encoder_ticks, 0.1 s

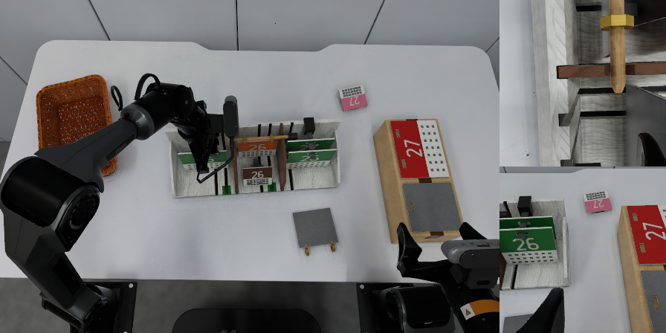R joints 4 -2 -28 -5 63 2, 113 -309 292, 87 2 -48, 1 -100 -1, 100. L joints -29 109 -75 -18 49 70, 332 79 141, 6 -27 -96, -100 -8 -4, 20. Camera -5 3 877, 37 -1 -93, 0 -100 1
2092,2021,1730,1991,2765,2074,100,1723,3286,1194,1847,2606,2846,20

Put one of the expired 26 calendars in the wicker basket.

2092,2021,1730,1991,2765,2074,100,1720,3300,1207,1840,2585,2854,20
